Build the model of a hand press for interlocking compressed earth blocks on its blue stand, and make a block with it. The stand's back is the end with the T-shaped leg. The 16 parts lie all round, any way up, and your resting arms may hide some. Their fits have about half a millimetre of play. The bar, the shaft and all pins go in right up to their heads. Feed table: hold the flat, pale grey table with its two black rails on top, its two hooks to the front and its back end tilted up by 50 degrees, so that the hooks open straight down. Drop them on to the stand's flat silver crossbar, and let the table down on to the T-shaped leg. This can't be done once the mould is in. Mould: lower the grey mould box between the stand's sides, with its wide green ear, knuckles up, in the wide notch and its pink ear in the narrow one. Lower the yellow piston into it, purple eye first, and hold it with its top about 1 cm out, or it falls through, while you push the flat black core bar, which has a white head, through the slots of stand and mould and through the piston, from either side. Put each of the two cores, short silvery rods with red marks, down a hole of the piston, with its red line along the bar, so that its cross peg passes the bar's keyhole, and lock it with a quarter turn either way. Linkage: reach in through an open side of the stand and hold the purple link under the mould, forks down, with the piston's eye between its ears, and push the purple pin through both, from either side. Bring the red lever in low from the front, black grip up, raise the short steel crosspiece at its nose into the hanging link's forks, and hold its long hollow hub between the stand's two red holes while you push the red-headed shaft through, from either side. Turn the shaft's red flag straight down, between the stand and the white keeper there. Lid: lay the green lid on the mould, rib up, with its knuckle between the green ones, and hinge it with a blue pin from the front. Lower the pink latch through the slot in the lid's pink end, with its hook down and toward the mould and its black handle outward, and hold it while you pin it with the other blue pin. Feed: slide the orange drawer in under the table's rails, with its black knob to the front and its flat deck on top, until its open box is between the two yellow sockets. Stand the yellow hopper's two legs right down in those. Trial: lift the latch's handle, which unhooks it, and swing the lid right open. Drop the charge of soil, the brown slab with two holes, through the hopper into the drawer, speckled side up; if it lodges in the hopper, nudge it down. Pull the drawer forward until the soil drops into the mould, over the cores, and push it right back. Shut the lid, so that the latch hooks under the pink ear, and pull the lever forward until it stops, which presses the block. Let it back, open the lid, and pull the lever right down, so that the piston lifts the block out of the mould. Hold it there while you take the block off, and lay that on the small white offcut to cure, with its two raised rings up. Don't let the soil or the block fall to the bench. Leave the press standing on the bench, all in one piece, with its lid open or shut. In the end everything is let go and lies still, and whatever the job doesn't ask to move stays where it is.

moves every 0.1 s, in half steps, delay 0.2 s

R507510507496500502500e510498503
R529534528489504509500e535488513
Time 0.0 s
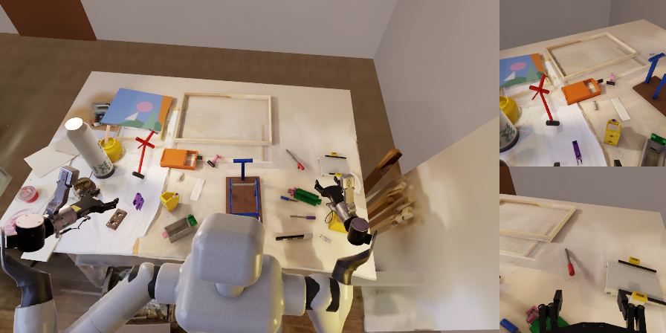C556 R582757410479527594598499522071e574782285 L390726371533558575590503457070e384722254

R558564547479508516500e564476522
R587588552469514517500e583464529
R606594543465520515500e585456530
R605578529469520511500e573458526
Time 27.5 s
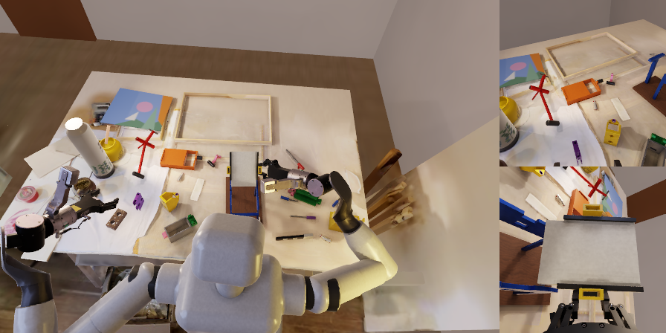C556 R515737408429546554497422563028e610745321 L390726371533558575590503457070e384722254

R504498502
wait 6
R500500500500500498490
hold
R500500500500500496490
R500500502501502494490
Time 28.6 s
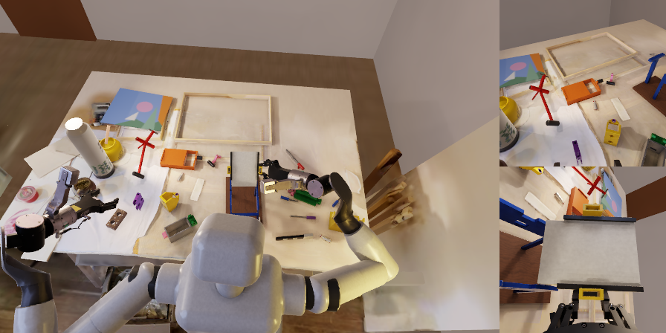C556 R516737408430546554497422563028e610745321 L390726371533558575590503457070e384722254

R500502502
hold
R500502502500500496490
R500504502
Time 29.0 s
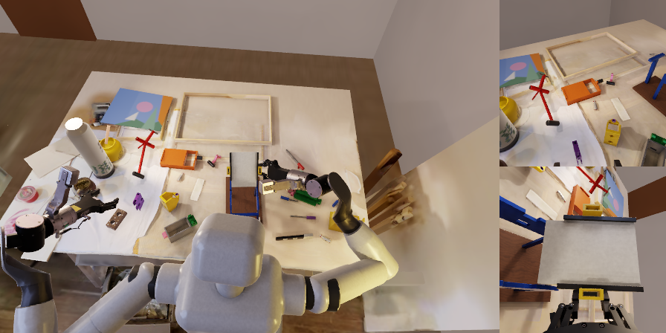C556 R516737408431548555495422562028e610744322 L390726371533558575590503457070e384722254

R500504502
R502506504
R500508504
R500508502
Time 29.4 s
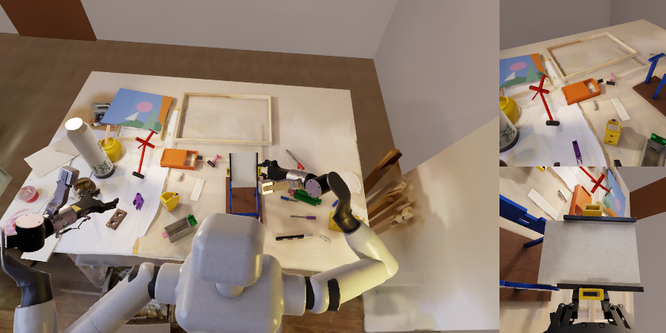C556 R515737408432549554494422562028e610744322 L390726371533558575590503457070e384722254

R502510502
R500510500
R500512500
R500512500
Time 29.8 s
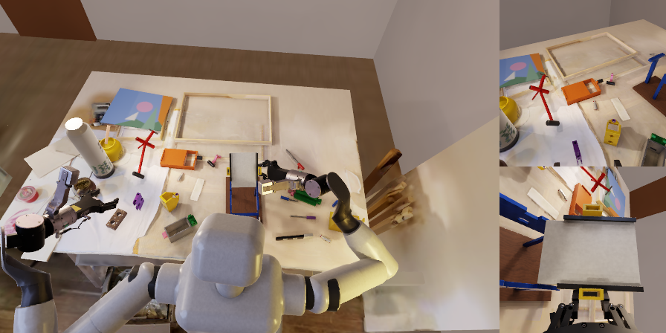C556 R515738408432549555494422562028e610744322 L390726371533558575590503457070e384722254

R500512500
R500512500
R500510500
R500508500
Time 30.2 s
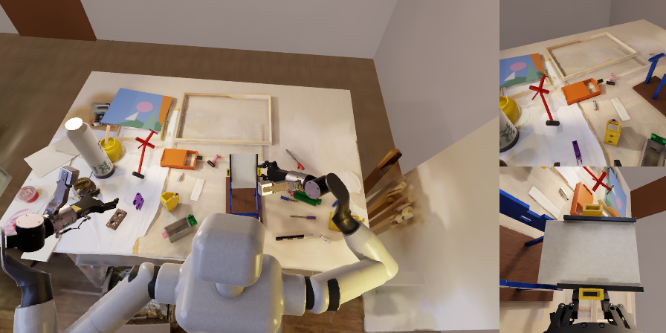C556 R515740408432549555494422562028e610745321 L390726371533558575590503457070e384722254

R500504500
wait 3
R500504500498500498490
R500504502494500499490
R501504506488500499490
R499506508484500499490
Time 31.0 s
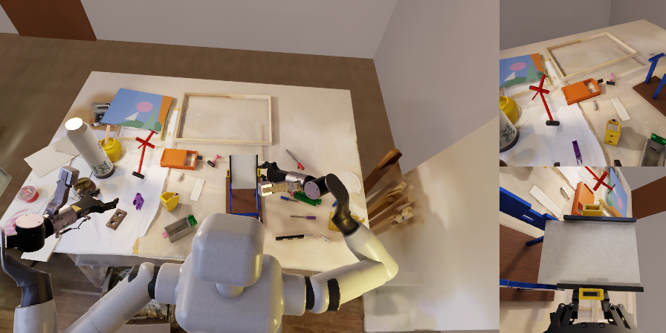C556 R515741408432549554494422563028e610745322 L390726371533558575590503457070e384722254

R499506510480500498490
R499506512478500498490
R499508512478500498490
R499508510480500498490e497470528
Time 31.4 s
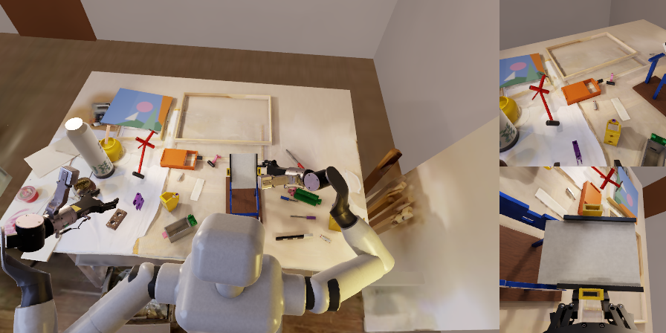C556 R515742410432556548494431572028e608744327 L390726371533558575590503457070e384722254

R499508510478500498490e500464526
R501508510478500498490
R501508510478502498490
R499508510480502498490
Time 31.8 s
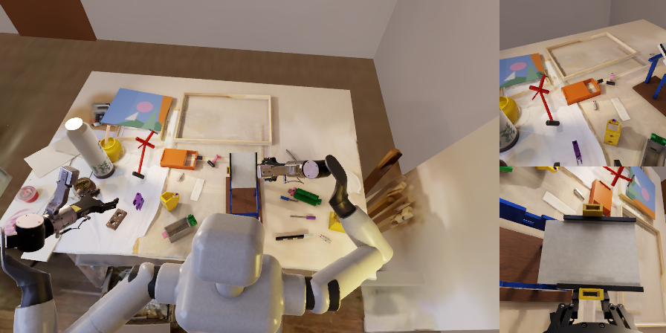C556 R515743412433563539493442581028e606739333 L390726371533558575590503457070e384722254

R499508510480500500490e498462522
R499510510478500500490e500454522
R501510508478500496490
R501508508478500496490
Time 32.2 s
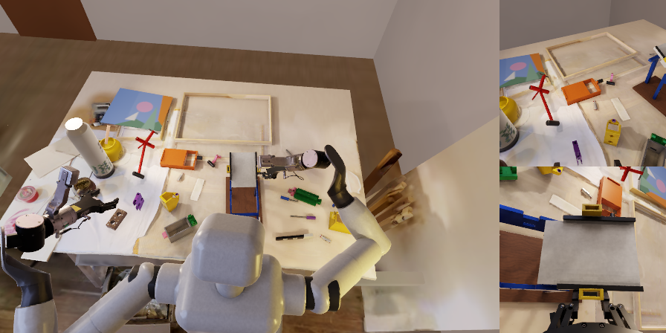C556 R515745413433568529494455589028e604735338 L390726371533558575590503457070e384722254

R499508508480500498490
R499510508480500500490e492462521
R499510508478500500490e494454519
R501510508480500496490
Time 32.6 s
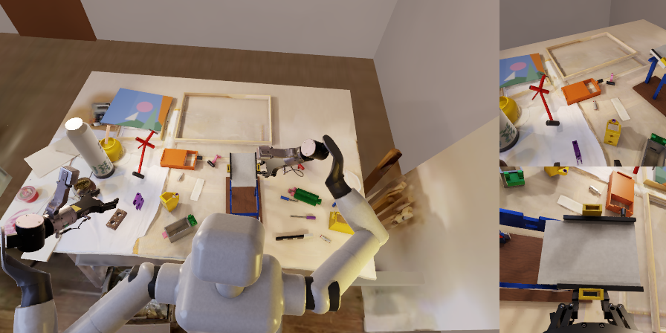C556 R515747415433572518493470595028e601729343 L390726371533558575590503457070e384722254

R501510506480500496490
R501510506478500498490
R501510506480500500490e486458517
R501508506482500498490
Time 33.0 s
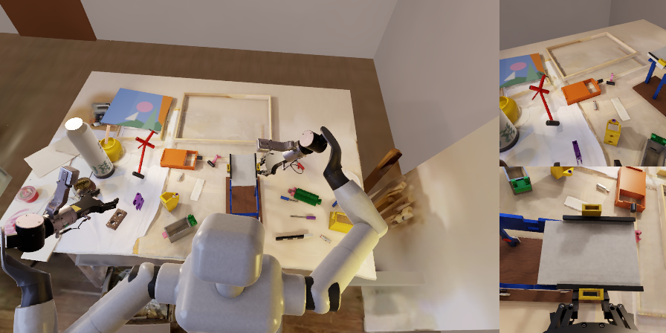C556 R515749416434575507493485599028e599723346 L390726371533558575590503457070e384722254

R500506504488500497490
R500504504494500497490
Re498480502
Re500484500
